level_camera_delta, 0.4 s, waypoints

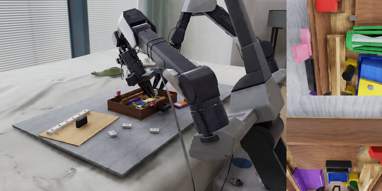R 59 360 1142, -38 79 -48, 80 1 -60, 25. L 29 354 1059, 47 88 -3, -73 41 55, 12. Camera 436, 0 32 95, 100 0 0

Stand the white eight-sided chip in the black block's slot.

R503506501500500499475 L499497501500500501499
